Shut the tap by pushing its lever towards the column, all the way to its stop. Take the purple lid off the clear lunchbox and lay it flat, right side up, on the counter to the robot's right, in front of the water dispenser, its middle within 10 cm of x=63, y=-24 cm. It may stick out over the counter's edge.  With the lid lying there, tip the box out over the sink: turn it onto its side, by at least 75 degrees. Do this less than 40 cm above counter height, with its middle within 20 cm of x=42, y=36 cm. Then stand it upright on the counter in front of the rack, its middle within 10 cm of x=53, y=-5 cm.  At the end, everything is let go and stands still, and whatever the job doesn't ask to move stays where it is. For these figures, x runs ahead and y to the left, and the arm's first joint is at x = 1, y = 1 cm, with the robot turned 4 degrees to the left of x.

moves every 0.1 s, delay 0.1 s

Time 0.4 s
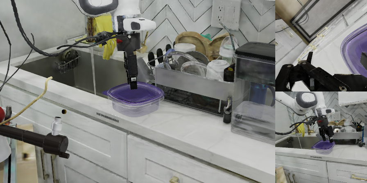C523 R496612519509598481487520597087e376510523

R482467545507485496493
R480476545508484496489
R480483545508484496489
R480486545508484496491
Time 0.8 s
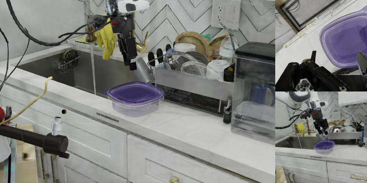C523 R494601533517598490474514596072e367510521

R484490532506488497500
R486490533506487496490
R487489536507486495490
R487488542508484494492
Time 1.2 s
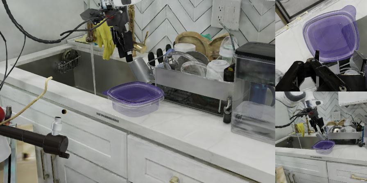C523 R491598543519598497464510593066e362511520

R488490532506488495500
R488489533506488494489
R488488536507487494489
R487487542508485493492
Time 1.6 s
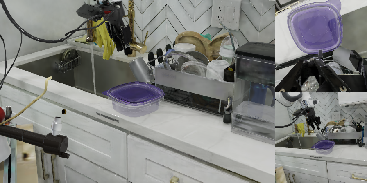C523 R488594556524597506452506587051e359512517

R489490532506488495500
R489490533506488494490
R489489535507487494489
R488487542508485494491
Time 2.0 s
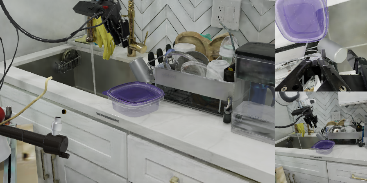C523 R486591567527595515442504581041e357512515

R489490531507488495500
R491490532507488495489
R494490535507487494490
R494490541508486494492
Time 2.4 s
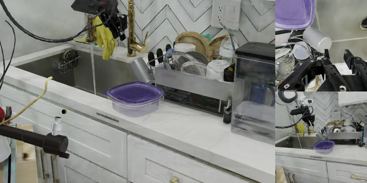C523 R484588577528593522434502575035e357513513

R497491545508486494491
R501493546508487494491
R505495545508487495492
R510497546507488495500
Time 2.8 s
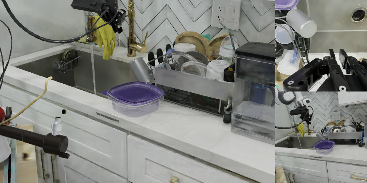C523 R482584592530589534424501565016e360512512

R515497547507489495500
R518497548507490495500
R522499548507491496494
R525500548506491496494
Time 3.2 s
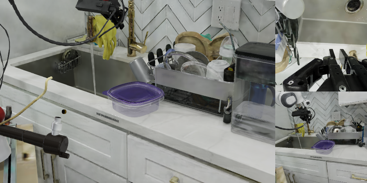C523 R483584604530586542418500558017e365511513

R528501548506492496495
R523501535504494497500
R525502536504495497500
R526501538504495497500
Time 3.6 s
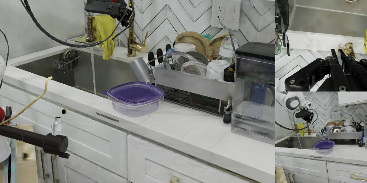C523 R489585617529582549414499551010e375510519

R528501543505494496500
R524501535504495497500
R526503537504495496494
R528503539505495496494
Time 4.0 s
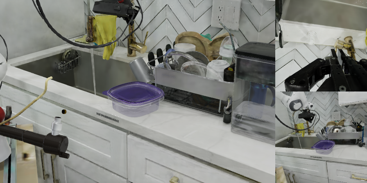C523 R494586628528579554412499547009e383510526

R530502543506495496495
R525502535504496496500
R525502534503496496500
R523502532503496496500
